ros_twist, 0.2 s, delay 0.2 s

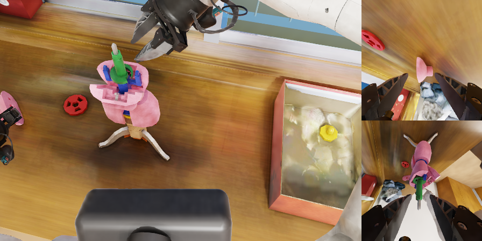R 432 69 372, -17 68 -71, -96 -26 -2, 45. L 443 467 63, 70 17 -69, -50 81 -31, 66. Camera 0 -25 854, 49 2 -87, 2 -100 -1

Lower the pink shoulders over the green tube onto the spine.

right_twist: {linear: {x: 0.000, y: 0.000, z: 0.000}, angular: {x: 0.00, y: 0.00, z: 0.00}}
right_gripper: {position: 0.046}
left_twist: {linear: {x: -0.006, y: 0.010, z: -0.004}, angular: {x: -0.01, y: -0.04, z: 0.05}}
left_gripper: {position: 0.066}
